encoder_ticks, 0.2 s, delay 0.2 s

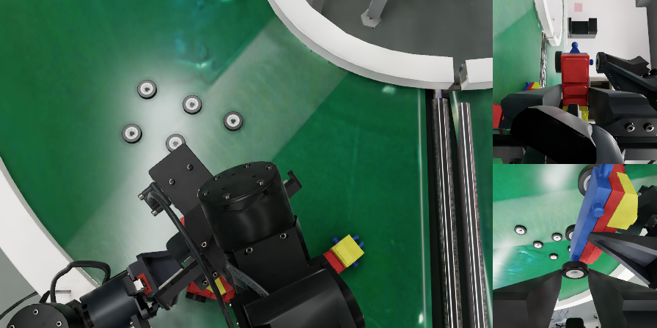R joints 38 118 110 -49 -10 -15, 402 84 176, 31 47 -83, -82 58 2, 27. L joints -12 107 23 84 36 89, 367 76 133, 68 -73 -1, 0 -1 100, 31. Camera 328 19 750, 24 6 -97, 24 -97 0
2478,3388,3294,1494,1933,1878,27,1915,3268,2315,3000,2456,3064,31

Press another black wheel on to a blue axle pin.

2480,3384,3273,1515,1931,1877,14,1915,3268,2315,3000,2456,3064,17
